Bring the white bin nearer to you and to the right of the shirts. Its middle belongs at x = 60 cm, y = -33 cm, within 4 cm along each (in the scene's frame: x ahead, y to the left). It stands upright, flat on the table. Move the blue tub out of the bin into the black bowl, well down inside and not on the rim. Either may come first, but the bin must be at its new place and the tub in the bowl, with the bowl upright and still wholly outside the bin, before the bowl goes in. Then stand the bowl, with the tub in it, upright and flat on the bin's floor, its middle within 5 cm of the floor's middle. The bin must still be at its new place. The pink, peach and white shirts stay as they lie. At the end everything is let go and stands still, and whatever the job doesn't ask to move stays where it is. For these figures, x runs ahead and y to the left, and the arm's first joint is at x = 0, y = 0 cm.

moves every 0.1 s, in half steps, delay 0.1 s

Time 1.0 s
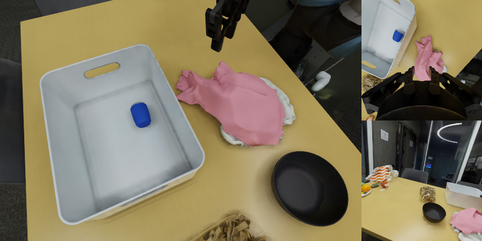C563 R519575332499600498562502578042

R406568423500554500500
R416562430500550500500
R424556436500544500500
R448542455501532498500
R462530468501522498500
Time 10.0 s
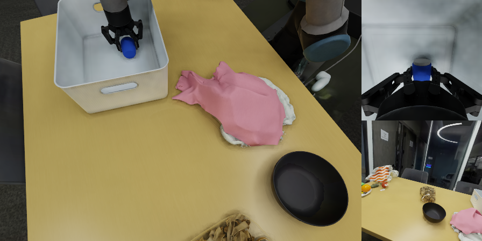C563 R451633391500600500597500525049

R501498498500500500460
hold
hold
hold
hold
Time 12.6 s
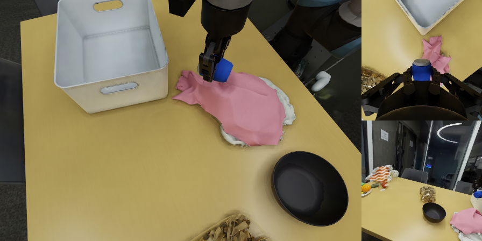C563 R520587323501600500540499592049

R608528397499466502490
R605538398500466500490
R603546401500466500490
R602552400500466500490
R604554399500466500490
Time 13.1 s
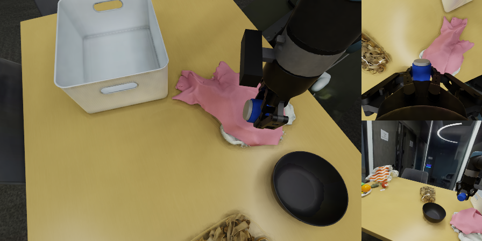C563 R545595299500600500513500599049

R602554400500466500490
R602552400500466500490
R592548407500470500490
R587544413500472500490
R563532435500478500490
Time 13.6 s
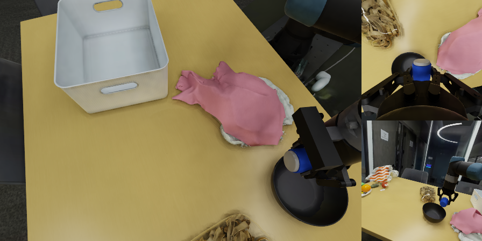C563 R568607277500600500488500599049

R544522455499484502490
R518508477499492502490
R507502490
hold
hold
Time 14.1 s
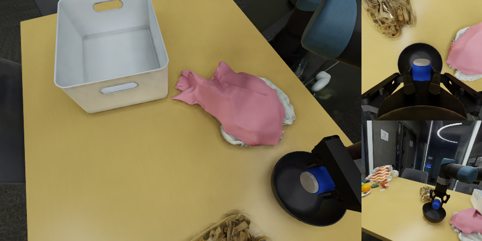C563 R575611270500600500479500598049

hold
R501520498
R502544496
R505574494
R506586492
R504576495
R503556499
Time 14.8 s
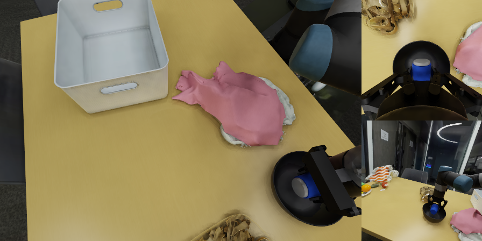C563 R576624268500600500478500598049

R502540501
R502536501
R502520501501500498517
R502508501501500498517
R502502501500500500517
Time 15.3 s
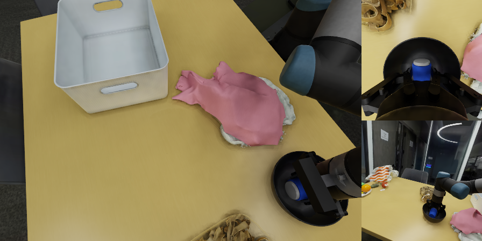C563 R576631268500600500478500598052

R500502500500502500514
hold
hold
hold
hold
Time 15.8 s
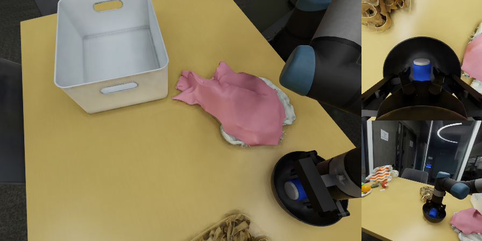C563 R576632268500600500479500598065

R499472502
R499446502
R503410475505500503500
R510394447513500504500
R520428409523500507469
R523476393529500505469
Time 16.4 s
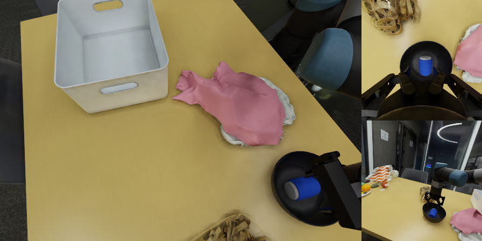C563 R577617262499600506479494598065

R520508408524500505469
R514506435518500504484
R508502470507500503500
R504502487
hold
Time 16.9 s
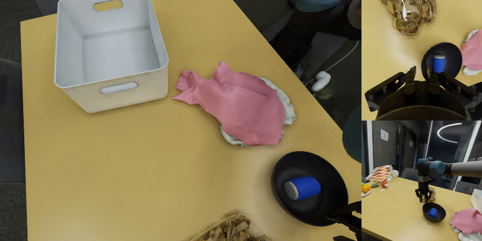C563 R581616247496598521480479596034

hold
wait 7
R498514504
R499532506
R498548508
R497554510
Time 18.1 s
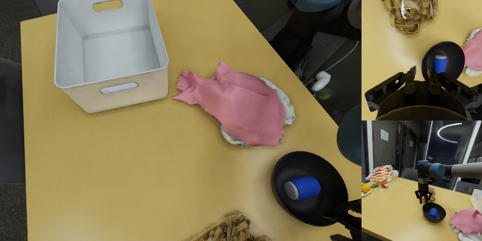C563 R581620247495598520480479596034

R496550509
R496544509
R496526505503500499466
R496516503503500499466
R497508501503500499466
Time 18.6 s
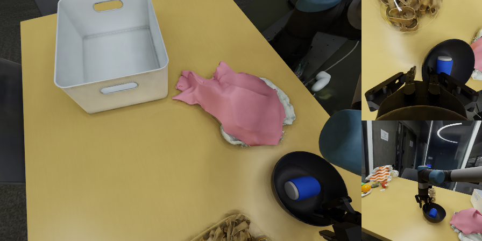C563 R581627249495598520480479596026

R497508501500500500481
R497508501500500500494
R497506501501500498494
R497506501503500499493
R497506501
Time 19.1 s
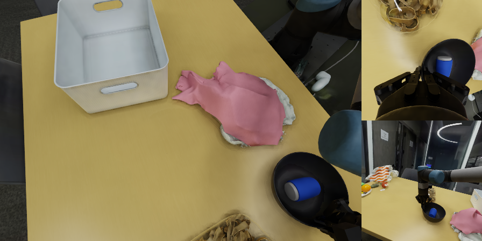C563 R581627249496598520479479596007

R497506501
R499506502
R499506502
R498486504
R496464503
R479428516
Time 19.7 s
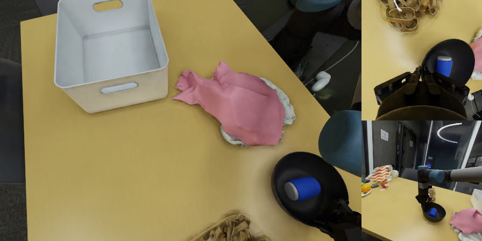C563 R581626249496598521479479596007

R461404530
R434398553
R419408565
R411416574
R411416574
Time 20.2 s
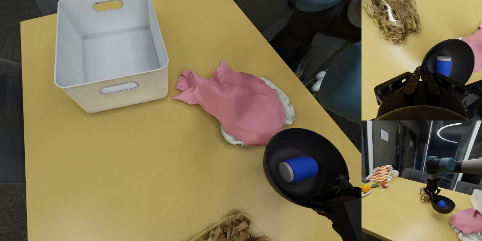C563 R567606261496598521479478595007

R412418575498498499494
R412418575
R412420575
R411418574
R409422578
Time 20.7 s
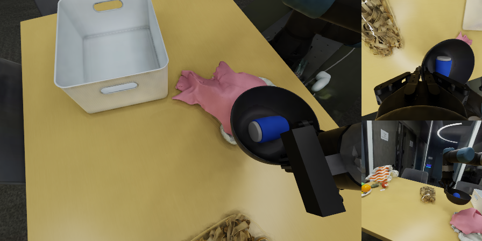C563 R548591276496598521479479595007

R408424580499498502494
R405432581
R403436582
R401450585
R398460586
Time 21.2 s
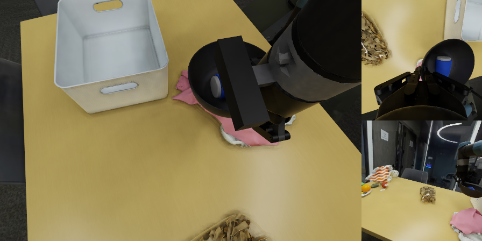C563 R524576296496598521478479595007

R397478588
R396490590
R396500592
R396504590499498502494
R396508590
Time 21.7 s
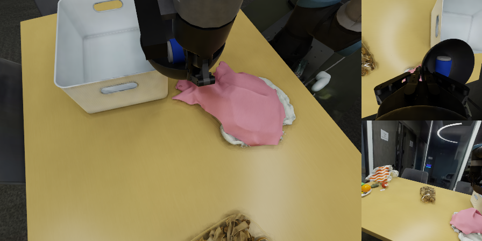C563 R503575314496598521478479595007

R396514590
R397520588
R395522587
R395522587
R395522589500498500494
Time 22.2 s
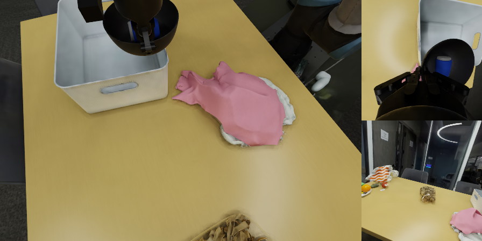C563 R479579335495598520477479595007

R395524587
R395524587
R408520575
R419516565
R444512546
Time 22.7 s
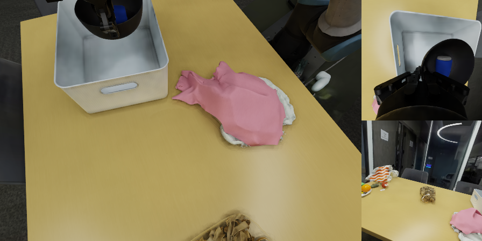C563 R457584354495598520476479595007

R459508534
R481504515
R490500506
R496498503
R497498501
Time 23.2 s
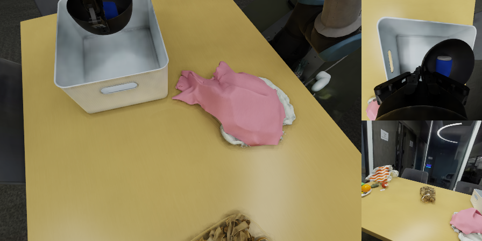C563 R450585359495598520476479595007

hold
hold
hold
R498520499
R498540499
R497582496
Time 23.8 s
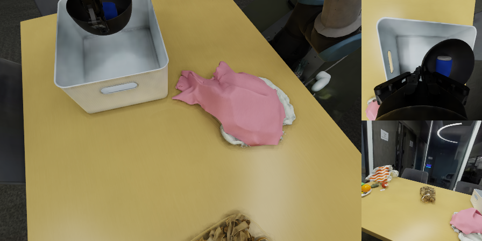C563 R450587359495598520476479595007

R495608496
R496628494
R496628494
R499610493
R501590494
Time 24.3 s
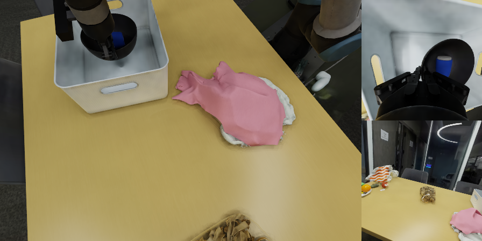C563 R449614358495598520476479595007

R502560496
R502546496
R502534496
R504532497
R503520499501498498524
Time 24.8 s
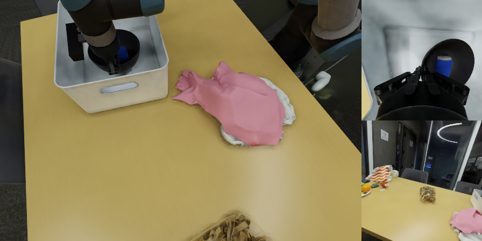C563 R449625358495598520476479595007

R503510499501498498524
R501502498500498500524
R502502496500500500514
hold
hold
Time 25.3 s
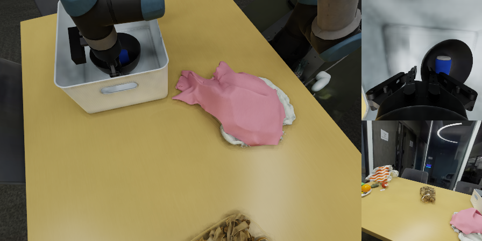C563 R449626358495598521475479595030

hold
hold
R503474495
R503450490
R503410488
R503390490
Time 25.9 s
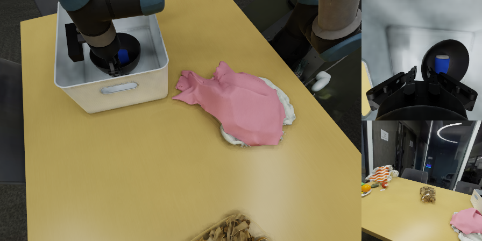C563 R449619356496598521475479595030

R501368494
R499364497
R498390499
R500420500
R500460500
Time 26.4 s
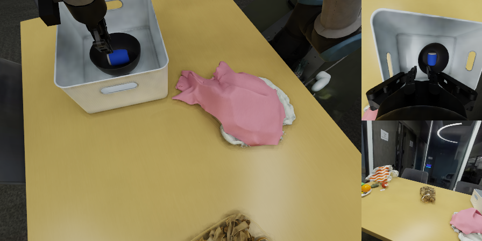C563 R449596356496598521475479595030

R500476500
R500490500
R500490500
R500492500
R500492500
R500494500
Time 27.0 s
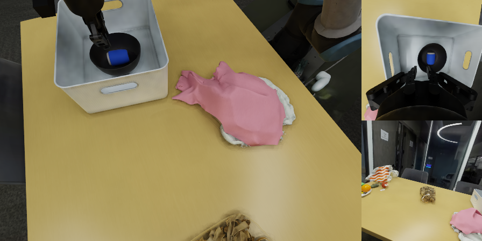C563 R449592356495598521475479595030

R500496500
hold
hold
hold
hold
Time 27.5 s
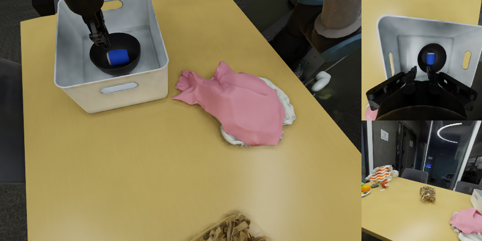C563 R449592356495598521475479595030

hold
hold
hold
hold
hold
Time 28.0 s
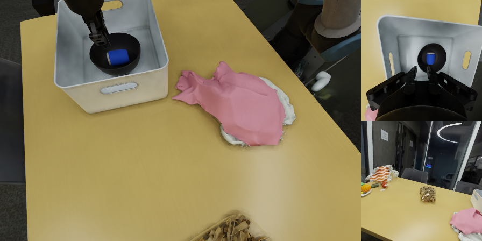C563 R449592356495598521475479595030

hold
hold
hold
hold
hold
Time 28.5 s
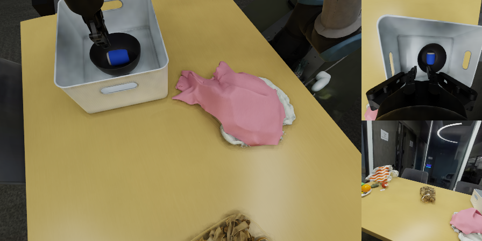C563 R449592356495598521475479595030

done
